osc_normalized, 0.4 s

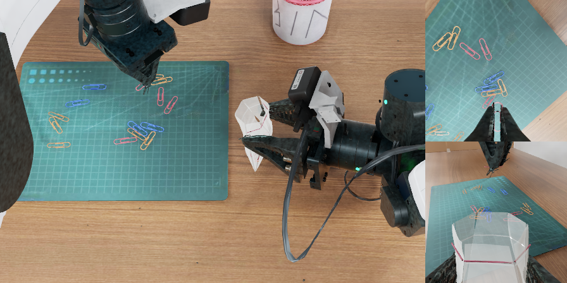R 369 -17 70, 32 93 -19, 94 -33 -2, 48. L 420 123 109, -2 -14 -99, -73 -67 11, 7. Camera -22 7 715, 50 5 -87, 4 -100 -3

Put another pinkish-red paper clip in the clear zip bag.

[0.000, 0.000, 0.000, 0.000, 0.000, 0.000, 0.08, -0.080, -0.209, 0.110, -0.128, 0.074, 0.240, 0.94]
